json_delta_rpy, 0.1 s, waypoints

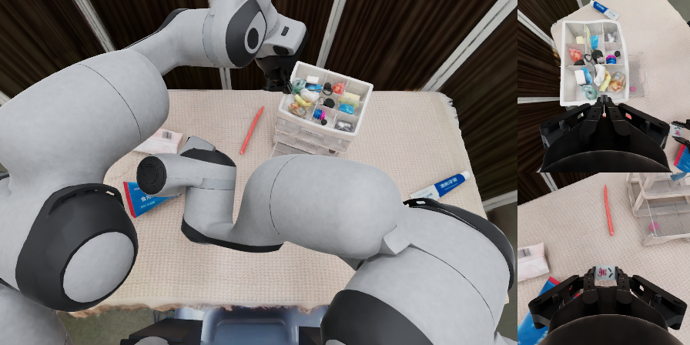R 509 135 74, 37 -18 -91, -42 -91 1, 37. L 696 -58 245, -2 -40 -92, -92 37 -14, 1. Camera 228 3 842, 36 0 -93, 5 -100 2

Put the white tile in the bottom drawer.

{"right": {"position": {"x": 4.7, "y": -34.0, "z": 11.7}, "rotation": {"roll": 0.4, "pitch": 0.1, "yaw": -0.3}, "grip": 0.00}, "left": {"position": {"x": -1.4, "y": 0.6, "z": -7.6}, "rotation": {"roll": 0.3, "pitch": 0.9, "yaw": 0.0}, "grip": 0.00}}
